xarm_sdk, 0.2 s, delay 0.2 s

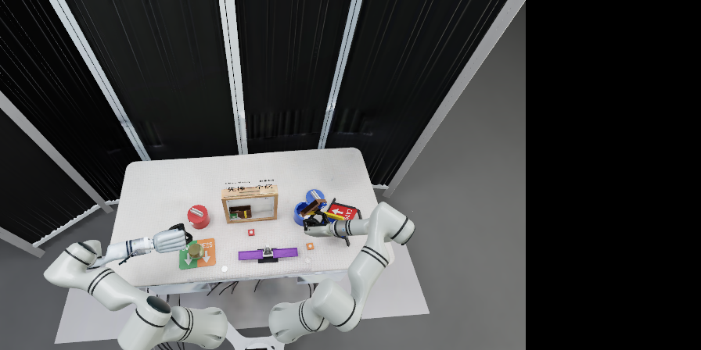R 409 -270 129, 92 -10 -38, -21 69 -69, 7, tips -13 100 102, -31 110 130, -29 87 77, -41 86 60, -60 81 54. L 346 248 163, 51 -11 -85, -20 -98 0, 19, tips 16 95 109, 41 112 136, 36 84 80, 49 85 63, 64 81 53. Camera -121 -46 1233, 55 -2 -83, -6 -100 -1
right.set_servo_cartesian([409.4, -270.3, 129.3, -119.0, 38.1, -114.9])
right.set_gripper_position(56)
right.move_thumb(-13.2, 100.4, 101.6)
right.move_index(-31.1, 110.2, 130.2)
right.move_middle(-28.6, 86.8, 77.4)
right.move_ring(-40.9, 85.9, 60.0)
right.move_little(-59.8, 80.7, 54.4)
left.set_servo_cartesian([346.1, 248.4, 163.1, -180.0, -31.6, -11.8])
left.set_gripper_position(157)
left.move_thumb(15.6, 95.5, 108.8)
left.move_index(41.0, 112.0, 136.2)
left.move_middle(35.5, 84.2, 80.4)
left.move_ring(48.5, 85.3, 63.3)
left.move_little(64.3, 81.2, 53.4)

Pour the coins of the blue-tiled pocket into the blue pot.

right.set_servo_cartesian([369.3, -228.7, 117.4, -135.8, 49.1, -132.5])
right.set_gripper_position(0)
right.move_thumb(-13.4, 100.2, 102.1)
right.move_little(-59.9, 80.7, 54.5)
left.set_servo_cartesian([346.2, 248.5, 163.2, -180.0, -31.6, -11.8])
left.set_gripper_position(146)
left.move_thumb(15.7, 95.4, 109.1)
left.move_index(41.0, 112.2, 136.3)
left.move_little(64.2, 81.2, 53.3)
